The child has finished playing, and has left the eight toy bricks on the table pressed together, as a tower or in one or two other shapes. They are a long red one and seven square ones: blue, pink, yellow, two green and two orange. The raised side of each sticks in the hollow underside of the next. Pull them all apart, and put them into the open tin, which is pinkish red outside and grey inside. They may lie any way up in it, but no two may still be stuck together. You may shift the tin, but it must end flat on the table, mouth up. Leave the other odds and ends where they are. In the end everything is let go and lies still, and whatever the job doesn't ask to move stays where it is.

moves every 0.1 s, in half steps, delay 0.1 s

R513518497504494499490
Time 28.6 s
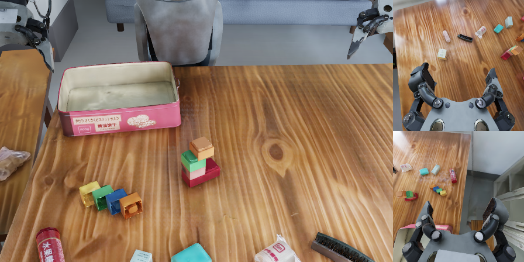C539 R431578374515557419402497480121e414576497 L579578386483559421403503523121e560571502

R524536493508488500490
R533548488510484500483
R535552487508484500489
R536554485508486502484
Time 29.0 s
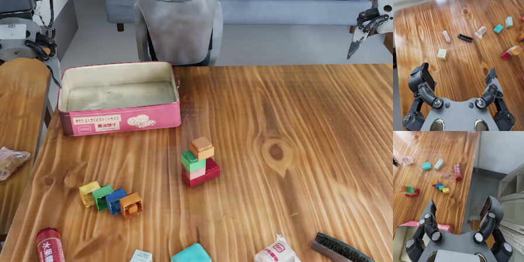C539 R436585372522561424404499472105e414576495 L579578386483559421403503523121e560571502

R537556487509486504489
R538554485507486504483
R536552485507484504488
R535554487509484504483
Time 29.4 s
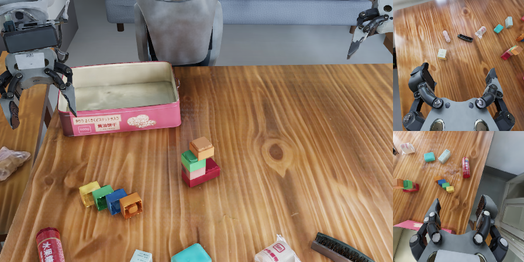C539 R444597370528566430407499462085e414576491 L579578386483559421403503523121e560571502

R535550487507486504489
R522532490504492503494
R518526491502492502489
R520526492502492502489
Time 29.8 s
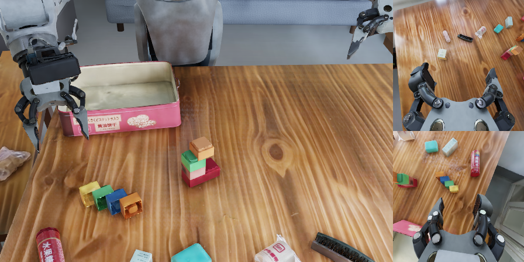C539 R449605368532569435411499455070e414576486 L579578386483559421403503523121e560571502

R520528494502492502493
R518522493500494500500
R513518495502494500489
R511514496502494500490
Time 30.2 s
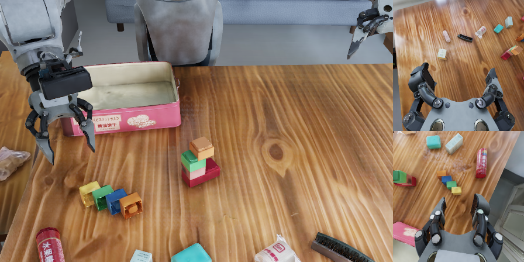C539 R453611367535570437413499451059e414575484 L579578386483559421403503523121e560571502

R511510496500496500494
R511512496500496500500
R511512498
R509510496500496500500
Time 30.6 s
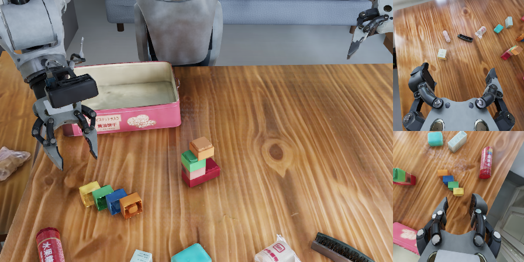C539 R454613366537570439415499448051e415575483 L579578386483559421403503523121e560571502

R507506497
R504502499
hold
hold
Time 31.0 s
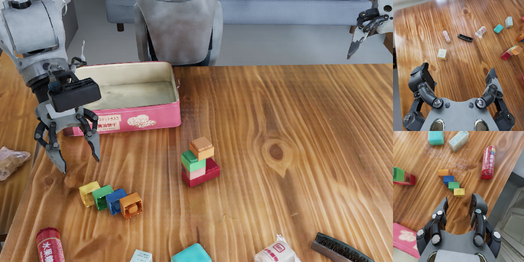C539 R455614366538570439415500447051e415575482 L579578386483559421403503523121e560571502

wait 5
R504522493
R507544487
R509556487502502500500
R509554487
R506530493502502500467
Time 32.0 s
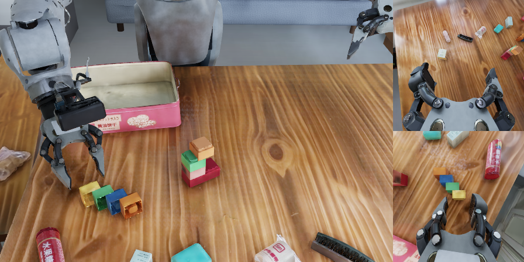C539 R457622363537570439415499447051e416575480 L579578386483559421403503523121e560571502

R500510498502502500467
R500498498500500500479
R500500500500500502487
R498500500500500502487
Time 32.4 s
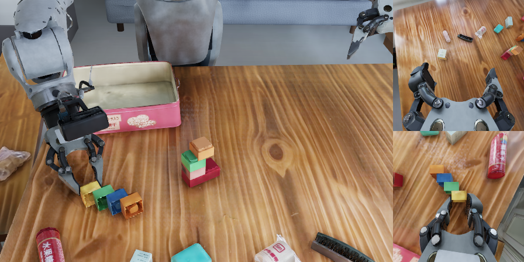C539 R457625363537570439415499448032e417575479 L579578386483559421403503523121e560571502

R498500500500500500487
R496494511
R493490523
R487496542
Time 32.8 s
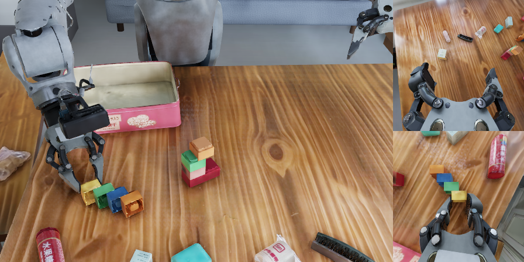C539 R457624364537570439415499447032e416575481 L579578386483559421403503523121e560571502

R483502554
R481506562
R481506562
R485504554
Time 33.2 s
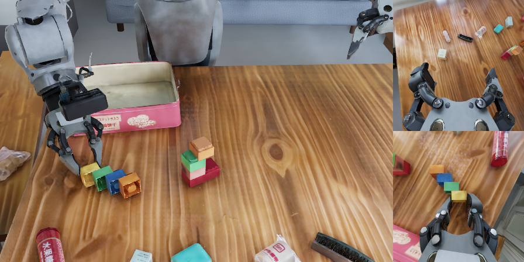C539 R455623374537570439415499447032e414576490 L579578386483559421403503523121e560571502

R487504544
R491506523
R494512509
R493506503514502509490
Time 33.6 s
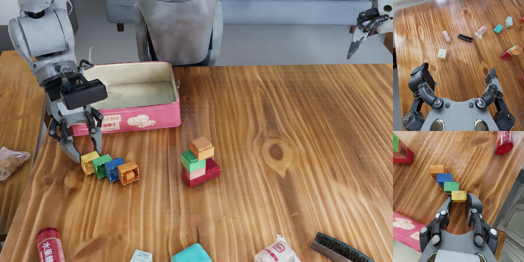C539 R454624380537570439415499447032e412575496 L579578386483559421403503523121e560571502

R493502505529502518490
R500492500532500521490
R502490498532500521490
R503488496533500519490
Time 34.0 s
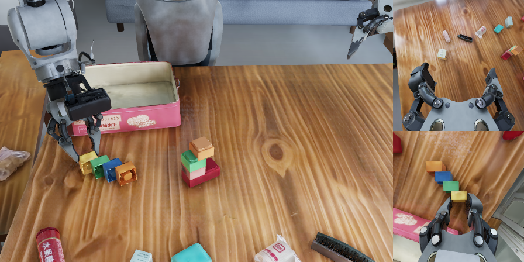C539 R452625382526585455415499448032e415576488 L579578386483559421403503523121e560571502

R503488495533498519490
R503488495531500519490
R505488495531500519490
R502484500531500520490e365398352
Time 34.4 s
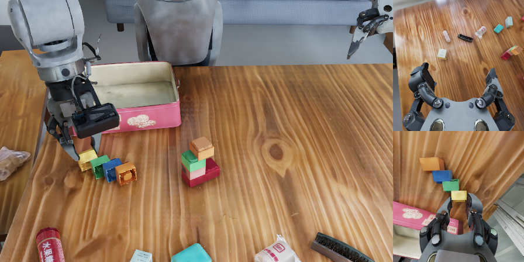C539 R454624383516596479414503448032e417572471 L579578386483559421403503523121e560571502

R456486503530496533490e377370351
R447462497515498526490
R459436490501500515490
R485424495
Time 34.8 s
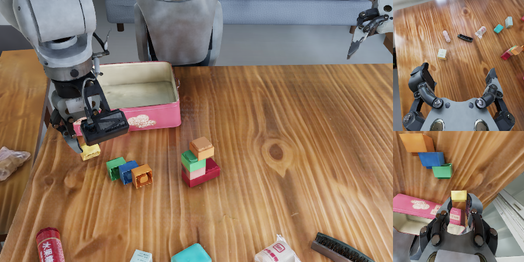C539 R452618385504600496415501448032e398553448 L579578386483559421403503523121e560571502

R489418492
R490446488
R492480490
R496500501
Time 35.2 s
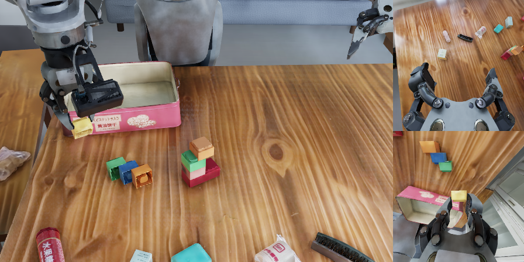C539 R451606384503600495415500448032e391542442 L579578386483559421403503523121e560571502

hold
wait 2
R506494522491502496490
R512488543484504491490
R512488562482504490490
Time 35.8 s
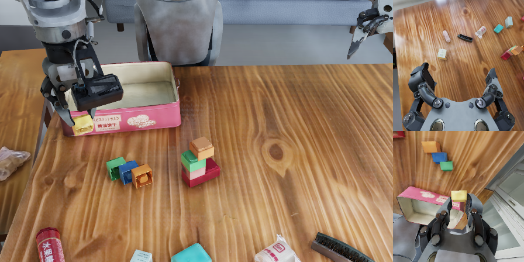C539 R452605387505599490414499449032e389541444 L579578386483559421403503523121e560571502

R512488564479506492490e445482538
R515486566480504490490e448476534
R509484565481504492490
R511484566481504492490
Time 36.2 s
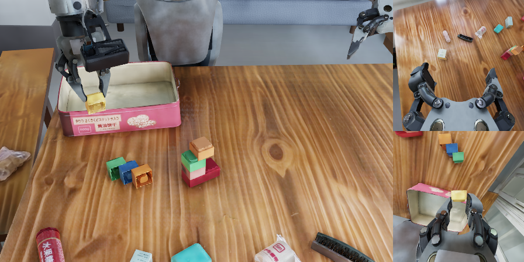C539 R455601399511596475411498454032e379540452 L579578386483559421403503523121e560571502

R514488570481504492490
R514494570481504492490
R516498571484504491490
R512528551484504491490
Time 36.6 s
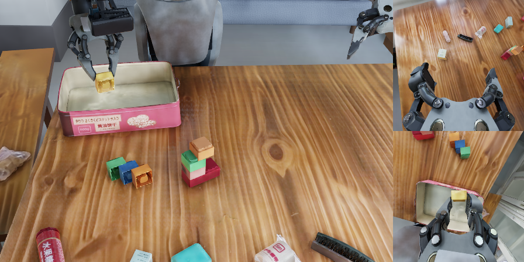C539 R458598411515590460409497458032e373540461 L579578386483559421403503523121e560571502

R506556530484504491490
R498574522485506493490e499550575
R495574515485506493490e504550580
R499552516495506495490
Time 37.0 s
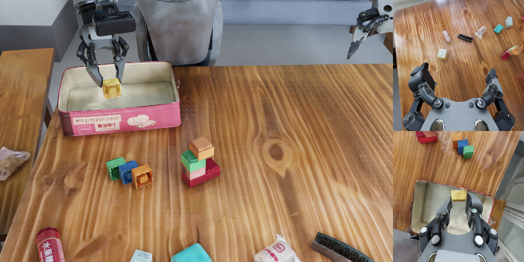C539 R460607414520582446408497461032e372546471 L579578386483559421403503523121e560571502

R498544512495504497490
R500536498489504494490
R496542507493504496490e510528551
R499532506495504497490e512528549
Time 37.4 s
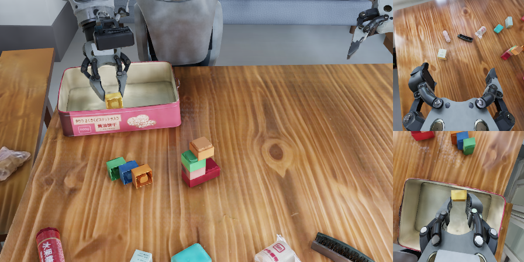C539 R459615415521577440407498464032e373551479 L579578386483559421403503523121e560571502

R500528508495504495490
R499522504493504496490
R499520504495502497490
R500518502495502497490e512516539
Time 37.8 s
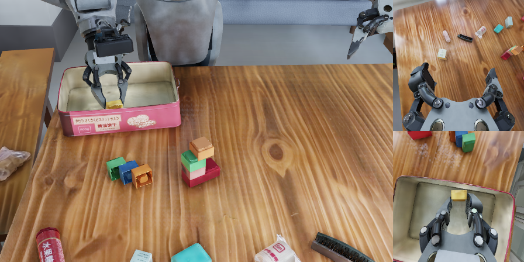C539 R459619416522573436406498466032e375554487 L579578386483559421403503523121e560571502

R498518500493504496490e516518544
R499516504496504497490
R499512504500502500514
R500506500500500500512
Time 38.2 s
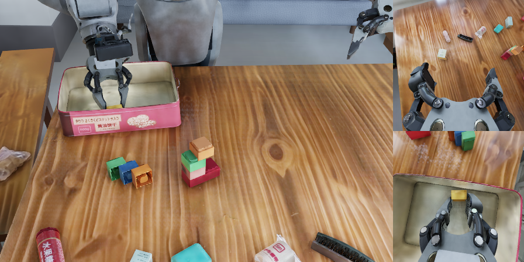C539 R459622416522570433405499467033e377557492 L579578386483559421403503523121e560571502

R500504500500500500509e506506520
Re507506518
R500504502
hold
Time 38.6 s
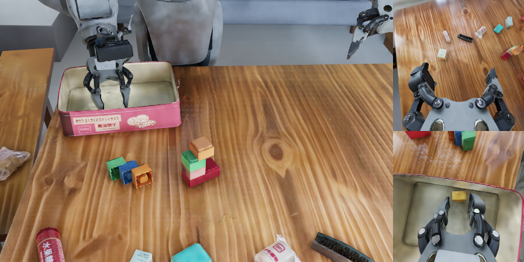C539 R459622416522570433405499467043e377558494 L579578386483559421403503523121e560571502

hold
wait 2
R500472500
R500442500
R501424484
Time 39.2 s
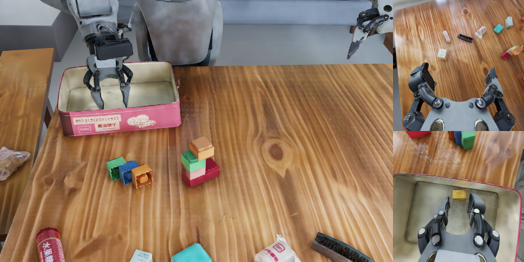C539 R459620416522571433405499468043e377557494 L579578386483559421403503523121e560571502

R502424472496498499500e496496499
R506450452496494499500e510510500
R510482443500494498500
R505496434500494500500
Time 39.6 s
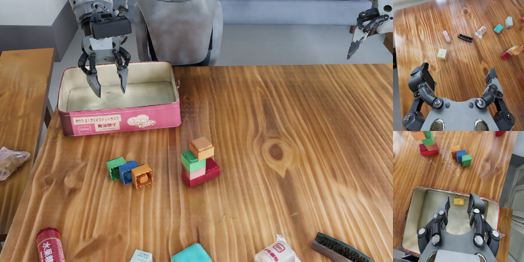C539 R460609410525571434407499464043e377557492 L579578386483559421403503523121e560571502

R506494428498492500500
R506494430498492500500
R506494430498494500500
R506498432498494500505e526516471
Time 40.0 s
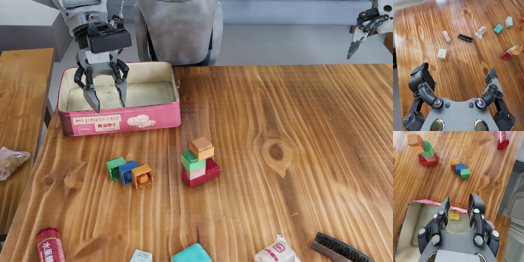C539 R462609398529571436409499459043e380559485 L579578386483559421403503523121e560571502

R507500434498494500505e526516473
R502500458
R502506468500496500500
R504516470
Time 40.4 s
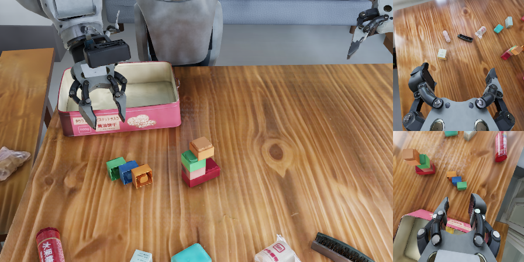C539 R463610388532570437411499455048e384561480 L579578386483559421403503523121e560571502

R502516468498496500500
R505512476
R503514486500498500500
R504512491500496500500
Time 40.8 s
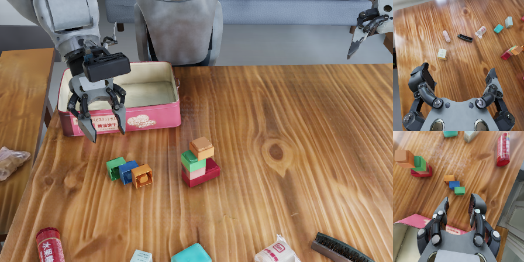C539 R464613382533570437412499452048e386562478 L579578386483559421403503523121e560571502

R504512493
R502512492
R503512495500496500500
R503512495
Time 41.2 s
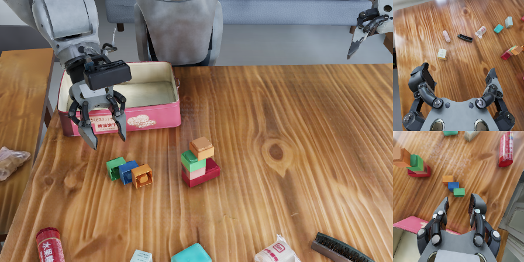C539 R464615381535570438413499451048e387563477 L579578386483559421403503523121e560571502

R501506496
hold
hold
hold
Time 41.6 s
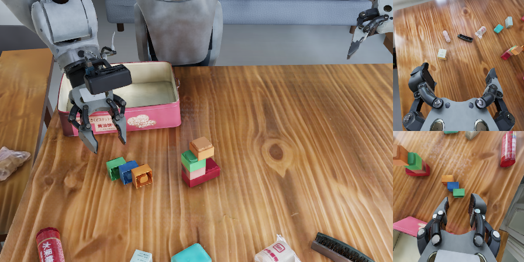C539 R464617380535570438413499450048e387563477 L579578386483559421403503523121e560571502

R505516495
R509534487
R509544487
R509540487
R506524493500500500471
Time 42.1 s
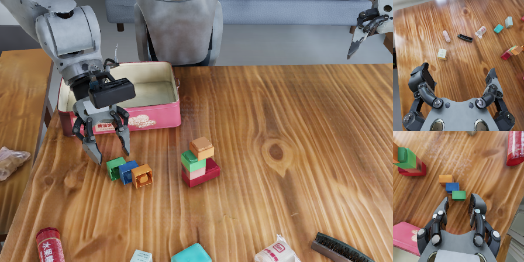C539 R466623378535570438414499450048e390564476 L579578386483559421403503523121e560571502

R502508498500500500471
R500500500500500500482
R500500500500500500487
R500500500500500500487
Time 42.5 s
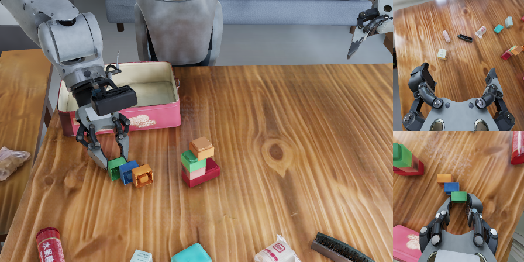C539 R466625378535570438414499450032e392565474 L579578386483559421403503523121e560571502

R500500500500500500487
R500498502514500509490
R497496504529500518490
R500492502535500519490
R500490500535500519490
R501490496533500519490
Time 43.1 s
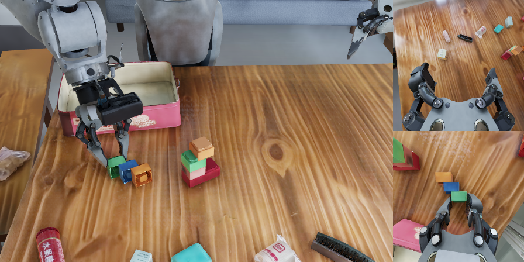C539 R465625379526585455414500450032e395564467 L579578386483559421403503523121e560571502

R503488495533500519490
R503488495533500519490
R503488495533498519490
R500484502533500519490
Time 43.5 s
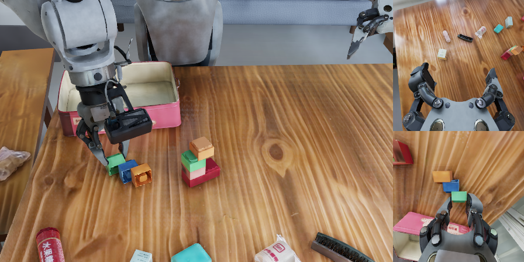C539 R465624380513597478414500449032e403560454 L579578386483559421403503523121e560571502

R496480507531500519490
R499458506516500511490e500452449
R499438504e462436454
R489422494
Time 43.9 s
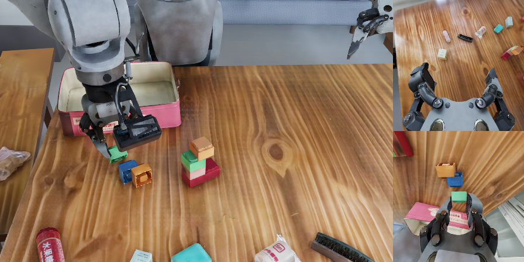C539 R466619383504600496414502450032e408553443 L579578386483559421403503523121e560571502

R488418489
R492448490
R492480490
R496500499
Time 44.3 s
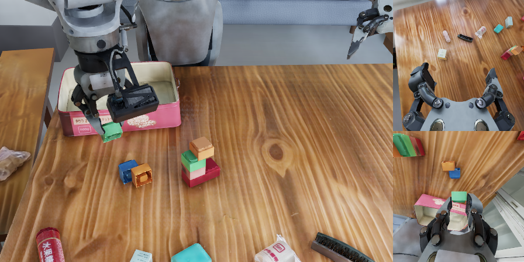C539 R464606382503600495414500449032e402542437 L579578386483559421403503523121e560571502

hold
hold
R487498522493502496490
R477494542483504492490
R466498556482506490490
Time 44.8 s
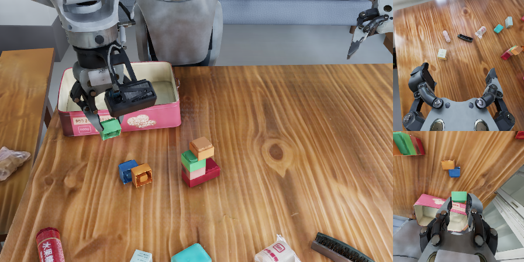C539 R463606384504599490413499450032e398542439 L579578386483559421403503523121e560571502

R463498560482506490490e412484552
R463496562481506492490e416476554
R459496561481504494490
R463496562481504492490
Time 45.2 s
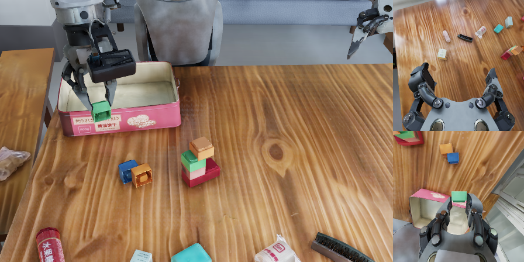C539 R458604395511596475411498455032e382540450 L579578386483559421403503523121e560571502

R462498566481506492490
R463496564481506492490
R462498566481504492490
R465510560481506492490
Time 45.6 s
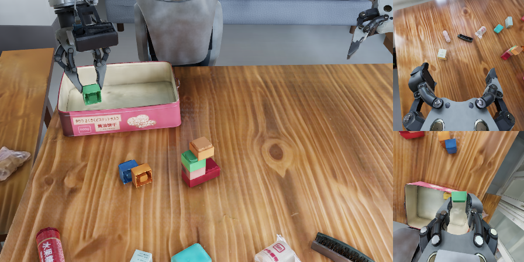C539 R451602406516590460409498458032e370538464 L579578386483559421403503523121e560571502

R468524559483506492490
R478548538485506493490
R487564522487506493490e498524551
R493550515493504496490e505526536
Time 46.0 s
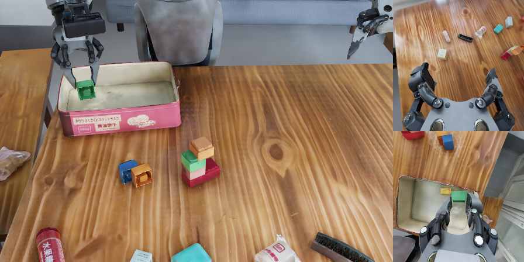C539 R447607413520582446407498462032e364535476 L579578386483559421403503523121e560571502

R499542514495502497490
R502536502491502496490
R499540506491504496490
R500534508493502496490
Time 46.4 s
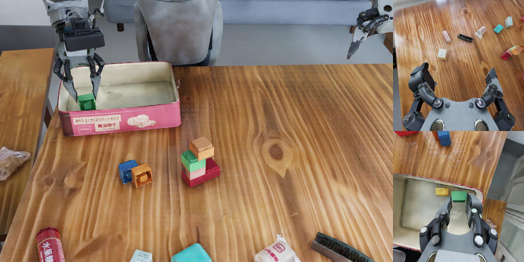C539 R446615414521577440406498465032e365539481 L579578386483559421403503523121e560571502

R500528508495502495490
R501520504495502495490e507518526
R499518504495502497490e509520526
R499518504493504496490
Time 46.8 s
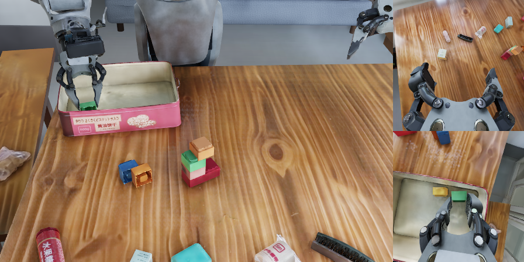C539 R446619414522573436406499466032e366542485 L579578386483559421403503523121e560571502

R502518502493504496490
R502512502
R500508502500500500514
R500506500500500500512
